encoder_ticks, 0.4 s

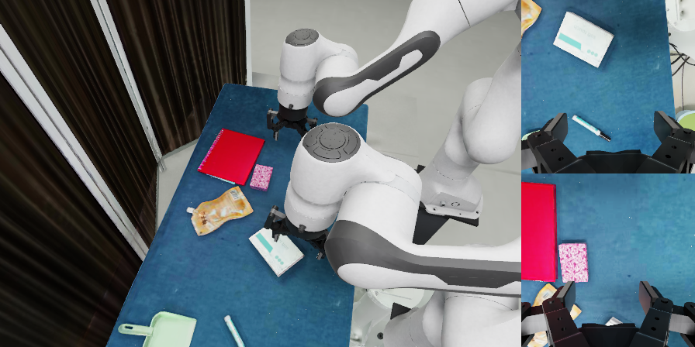R joints 6 -4 11 -136 2 133 54, 470 -111 206, 1 1 -100, -99 -11 -1, 64. L joints -1 -41 -1 -153 0 114 45, 337 242 313, 3 1 -100, -100 3 -3, 85. Camera 305 536 975, 21 -53 -82, -93 -37 1
2113,2000,2168,496,2072,3559,2659,64,2038,1579,2041,309,2048,3339,2561,85

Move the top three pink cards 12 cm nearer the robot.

2139,2176,2179,594,2009,3626,2722,64,2038,1579,2041,309,2048,3339,2561,85
